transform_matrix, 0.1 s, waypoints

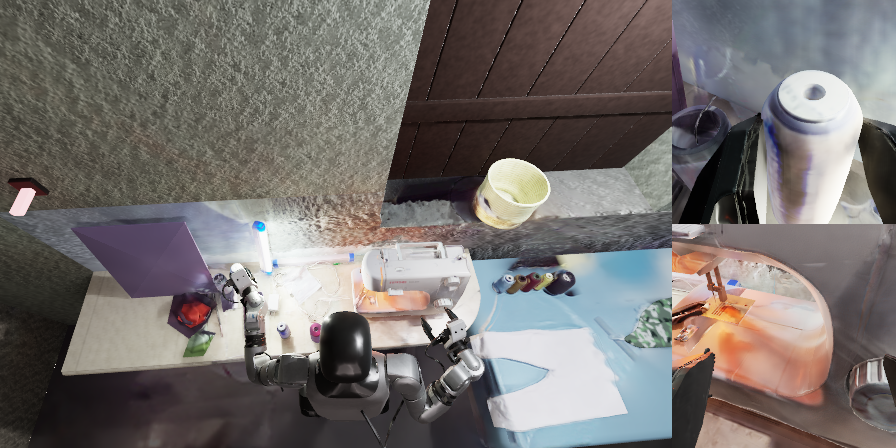R 170 -280 205, 89 38 -26, 38 -92 -4, 80. L 338 376 144, 79 55 -26, 57 -82 -1, 41. Camera -91 40 1217, 50 -1 -86, 0 -100 1
right matrix: 0.257 0.380 0.889 0.170 0.068 -0.924 0.376 -0.280 0.964 -0.036 -0.263 0.205; gripper: 0.080
left matrix: 0.217 0.573 0.790 0.338 0.146 -0.819 0.555 0.376 0.965 -0.005 -0.261 0.144; gripper: 0.041

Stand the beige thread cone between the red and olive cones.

right matrix: 0.256 0.381 0.888 0.170 0.068 -0.924 0.377 -0.280 0.964 -0.036 -0.262 0.205
left matrix: 0.225 0.469 0.854 0.321 0.119 -0.883 0.454 0.343 0.967 -0.001 -0.255 0.146; gripper: 0.000
